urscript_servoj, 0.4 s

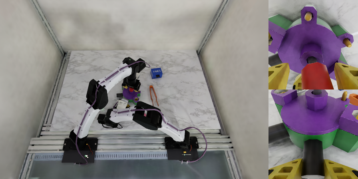R joints 76 138 94 -61 64 106, 248 41 26, 84 -34 -43, -37 -93 1, 26. L joints -41 136 131 -86 0 -21, 335 0 92, -2 2 -100, -37 -93 -1, 56. Camera -171 -4 943, 51 -2 -86, -1 -100 1
servoj([1.3340, 2.4014, 1.6457, -1.0593, 1.1106, 1.8417]) # right
rq_move(184) # right
servoj([-0.7171, 2.3751, 2.2785, -1.4972, -0.0042, -0.3708]) # left
rq_move(102) # left

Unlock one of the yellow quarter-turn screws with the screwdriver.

rq_move(255) # right
servoj([-0.7188, 2.3588, 2.2790, -1.4996, -0.0011, -0.3824]) # left
rq_move(101) # left
